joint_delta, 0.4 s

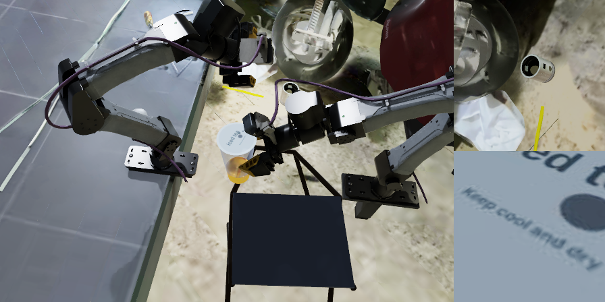R joints 96 75 47 1 -7 -4, -64 93 361, -22 87 -44, 97 25 1, 68. L joints -54 50 61 -48 -1 46, 163 92 439, 48 -62 -61, -82 -7 -57, 93. Camera -557 106 1116, 55 2 -84, 12 -99 5

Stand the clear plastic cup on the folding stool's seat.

R542458488503348451489 L386454436583471568500
